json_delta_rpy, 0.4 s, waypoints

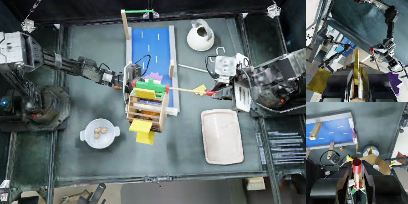R -89 -157 332, 9 55 -83, -98 18 2, 13. L -39 13 230, -39 -90 17, 58 -10 81, 6. Camera -316 27 970, 32 -1 -95, -6 -100 -1

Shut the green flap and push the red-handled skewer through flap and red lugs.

{"right": {"position": {"x": 2.0, "y": 1.9, "z": 0.9}, "rotation": {"roll": 0.5, "pitch": 0.1, "yaw": -0.4}, "grip": 0.15}, "left": {"position": {"x": -0.1, "y": 0.1, "z": 0.2}, "grip": 0.00}}
